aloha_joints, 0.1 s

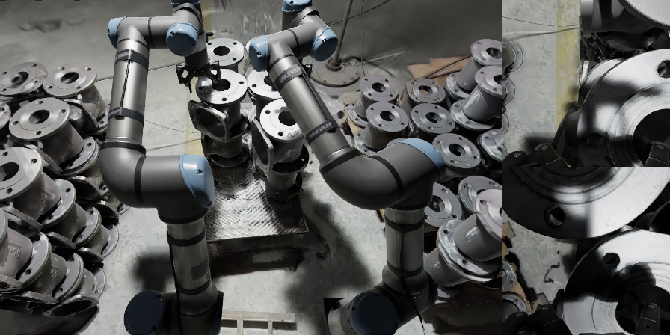R joints -62 -122 -41 -102 86 -143, 708 -104 391, 11 -2 -99, 17 99 0, 74. L joints -88 -121 -41 -109 90 -7, 695 200 390, -1 0 -100, 16 -99 0, 78. Camera -99 9 1069, 56 2 -83, 1 -100 -1
[-1.533, -2.112, -0.715, -1.894, 1.571, -0.124, 0.89, -1.087, -2.122, -0.722, -1.778, 1.498, -2.493, 0.84]

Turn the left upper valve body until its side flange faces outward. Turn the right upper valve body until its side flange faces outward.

[-1.530, -2.116, -0.708, -1.899, 1.572, -0.120, 0.89, -1.087, -2.122, -0.721, -1.779, 1.499, -2.492, 0.84]
